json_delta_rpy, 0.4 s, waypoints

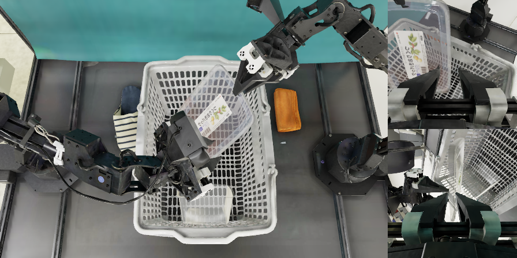R 47 -73 430, -33 61 -72, 34 -64 -69, 9. L -66 -14 367, 39 -73 -56, -88 -47 0, 31. Camera -239 21 953, 35 0 -94, 1 -100 0

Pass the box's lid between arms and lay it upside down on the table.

{"right": {"position": {"x": 0.7, "y": 0.7, "z": -1.1}, "rotation": {"roll": -0.2, "pitch": 0.1, "yaw": -0.1}, "grip": 0.00}, "left": {"position": {"x": 18.3, "y": -34.9, "z": -21.5}, "rotation": {"roll": -0.2, "pitch": -0.5, "yaw": -1.0}, "grip": 0.50}}
